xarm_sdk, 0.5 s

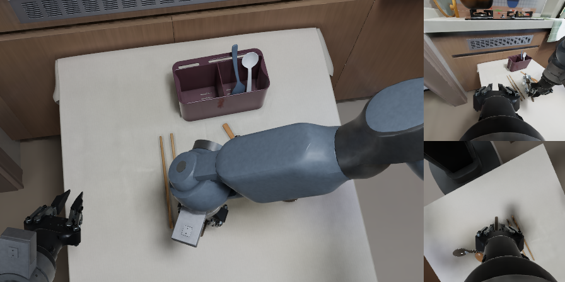R 357 41 13, 1 0 -100, 44 90 0, 23. L 397 264 176, 73 -23 -65, -30 -95 0, 22. Camera 106 60 1154, 34 -5 -94, -14 -99 0
right.set_servo_cartesian([356.6, 41.5, 12.6, -179.9, 0.4, 153.7])
right.set_gripper_position(187)
left.set_servo_cartesian([397.4, 263.5, 176.2, 179.9, -49.7, -17.5])
left.set_gripper_position(180)

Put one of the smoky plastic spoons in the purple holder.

right.set_servo_cartesian([355.3, 42.0, 12.2, -179.8, 0.0, 153.4])
right.set_gripper_position(0)
left.set_servo_cartesian([397.3, 263.5, 176.1, 179.9, -49.7, -17.5])
left.set_gripper_position(178)
